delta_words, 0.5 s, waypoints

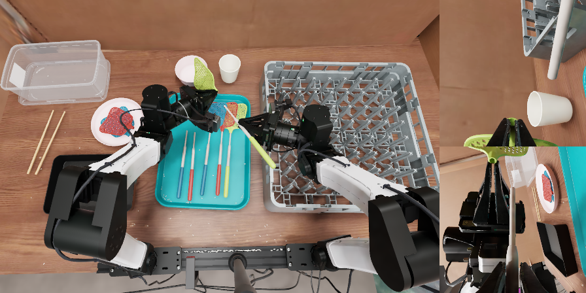R 59 596 275, -93 16 33, 8 97 -25, 9. L -23 601 373, 75 22 62, -4 96 -29, 6. Camera 793, 0 94 33, 100 1 0

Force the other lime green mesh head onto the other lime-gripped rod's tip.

R right 2 up 15 away 8 tipleft 5 close 9 L right 15 up 1 near 16 tipaway 2 cw 3 tipright 3 close 6
